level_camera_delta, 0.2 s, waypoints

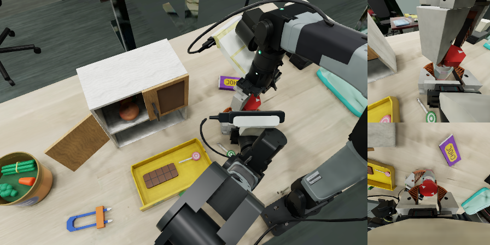R 188 551 353, 1 100 -1, 70 0 71, 63. L 183 630 359, 1 33 94, 100 1 -1, 63. Camera 659, 0 89 46, 100 0 0

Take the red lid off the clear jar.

R531494518502515500485 L500500500500500500485
